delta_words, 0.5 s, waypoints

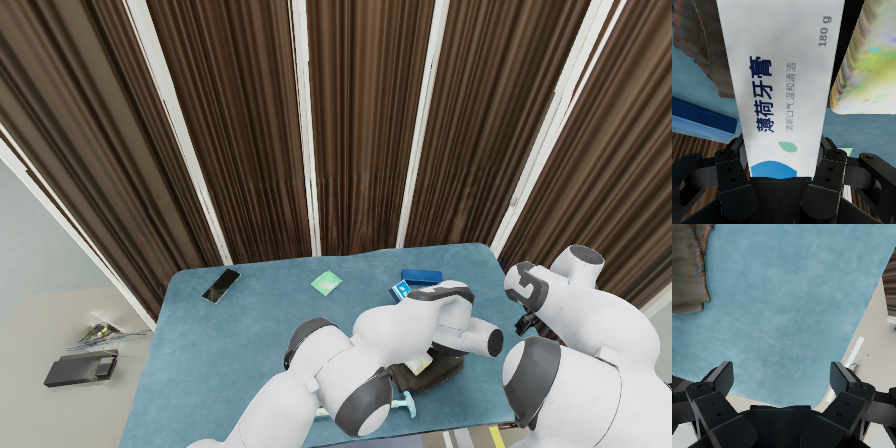R 558 935 499, 0 100 -1, 90 0 43, 85. L 258 1033 599, -38 67 63, -82 7 -56, 55. Camera 1138, -1 71 71, 100 1 0

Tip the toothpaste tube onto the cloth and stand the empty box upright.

R right 0 tipaway 0 open 1 L right 6 up 16 tipaway 9 tipleft 5 close 1
